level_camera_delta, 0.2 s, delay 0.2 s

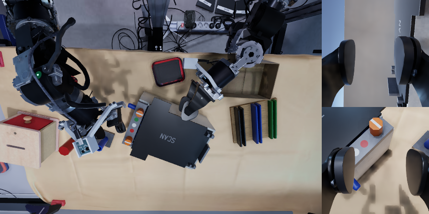R -136 374 -196, 28 57 -77, -94 1 -34, 53. L 54 396 -149, -73 -1 -69, 0 100 -2, 41. Camera 553, -2 95 -32, 100 2 0

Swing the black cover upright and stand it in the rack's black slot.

R498499499499500501501 L467542504502500500495
